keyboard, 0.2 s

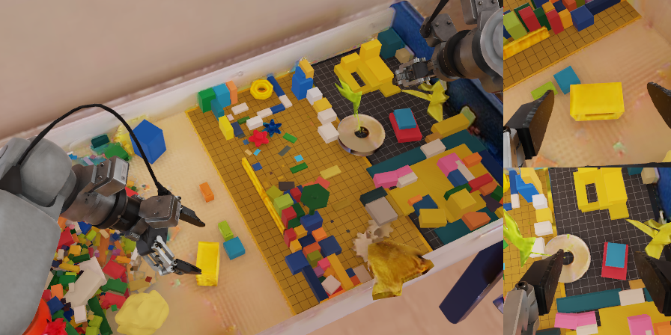R 280 770 699, -17 84 51, 96 3 27, 64. L -83 859 415, 66 75 0, -2 2 -100, 77. Camera 952, 0 83 55, 100 0 0

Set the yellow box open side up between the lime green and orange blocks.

R> d17 f13 w14 k1 e4 l1 L> d2 f3 w1 e1 x1
